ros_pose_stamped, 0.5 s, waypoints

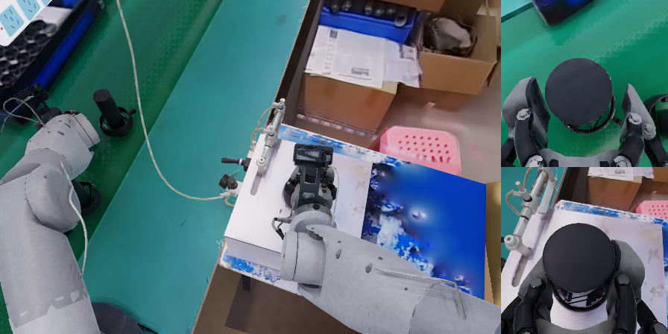R 503 40 260, 89 15 -42, 17 -99 1, 52. L 527 757 131, 42 73 -54, 86 -51 0, 85. Camera 116 56 911, 48 15 -87, 30 -95 0
right_pose: {position: {x: 0.5027, y: 0.0400, z: 0.2601}, orientation: {x: -0.841, y: -0.073, z: -0.535, w: 0.041}}
right_gripper: {position: 0.0522}
left_pose: {position: {x: 0.5273, y: 0.7565, z: 0.1309}, orientation: {x: -0.762, y: -0.436, z: -0.415, w: 0.240}}
left_gripper: {position: 0.0846}

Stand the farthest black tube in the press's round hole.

right_pose: {position: {x: 0.5017, y: 0.0397, z: 0.2421}, orientation: {x: -0.842, y: -0.074, z: -0.533, w: 0.041}}
right_gripper: {position: 0.0182}
left_pose: {position: {x: 0.5033, y: 0.7005, z: 0.1654}, orientation: {x: -0.799, y: -0.366, z: -0.426, w: 0.216}}
left_gripper: {position: 0.0855}
